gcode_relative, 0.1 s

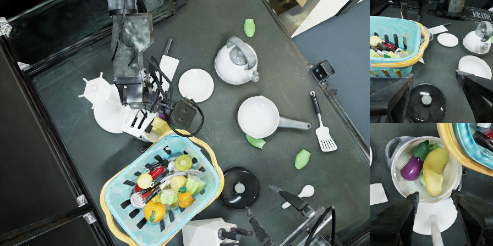R 169 -112 97, 3 16 -99, 81 58 12, 44. L 54 175 173, 16 -93 -34, -97 -21 12, 59. Camera 162 39 759, -9 -15 -99, -86 50 0

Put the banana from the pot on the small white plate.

T1 G91 G1 X-0.2 Y0.4 Z-2.8 A0.0 B0.0 C0.0 S44.7
